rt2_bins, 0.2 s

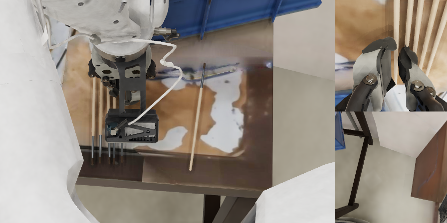R 455 -237 298, 81 13 -57, 17 -99 1, 120. L 377 246 18, 0 0 -100, -10 100 0, 4. Camera -16 200 845, 40 -3 -92, 7 -100 6

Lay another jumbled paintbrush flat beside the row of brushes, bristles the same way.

0 128 128 128 128 128 128 0 127 128 125 128 128 128 251
